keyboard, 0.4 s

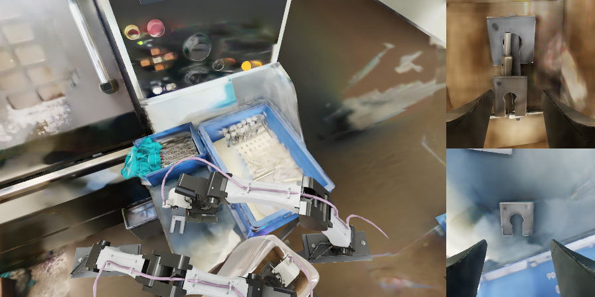R -60 894 227, -32 95 -1, -2 0 100, 72. L 166 1017 -4, 48 83 29, 65 -11 -75, 53. Camera 1068, 0 89 46, 100 0 0

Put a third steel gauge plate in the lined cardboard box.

R> d3 f43 s3 q1 L> d8 r50 s2 k1 l3
